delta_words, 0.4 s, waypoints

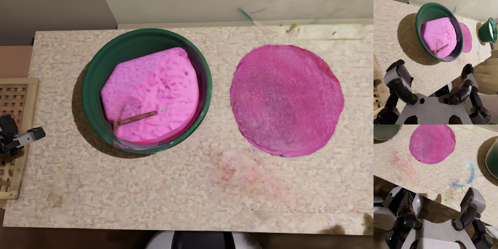R 448 628 -53, -28 62 73, 93 -2 37, 120. L -385 576 152, 54 59 60, 83 -50 -26, 120. Camera 854, -6 97 25, 100 6 0

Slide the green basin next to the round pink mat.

L right 39 down 105 away 126 tipnear 14 ccw 16 tipleft 8
